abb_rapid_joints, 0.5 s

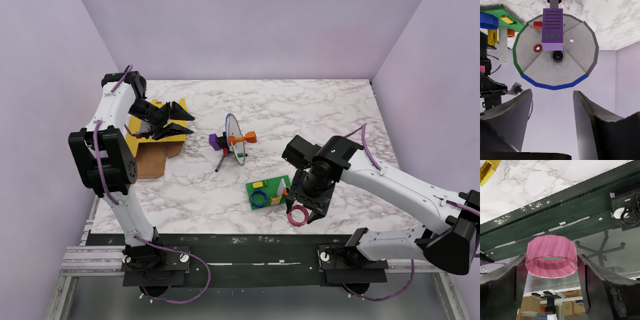R joints 48 76 66 -79 -4 74, 101 -124 162, -7 5 -100, -44 -90 -1, 58. L joints 6 114 102 -81 41 -83, 377 207 195, 2 -66 -75, 100 1 1, 48. Camera -107 49 848, 48 -1 -88, -1 -100 0
T_ROB_R: MoveAbsJ [47.6,76.0,65.7,-79.3,-4.5,73.9], vmax, fine, tool0;
T_ROB_R: g_MoveTo 57.6;
T_ROB_L: MoveAbsJ [5.7,114.1,101.8,-81.3,41.0,-82.6], vmax, fine, tool0;
T_ROB_L: g_MoveTo 48.0;

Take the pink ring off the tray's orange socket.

T_ROB_R: MoveAbsJ [54.1,92.8,75.0,-70.7,-3.8,74.3], vmax, fine, tool0;
T_ROB_R: g_MoveTo 17.0;
T_ROB_L: g_MoveTo 48.3;
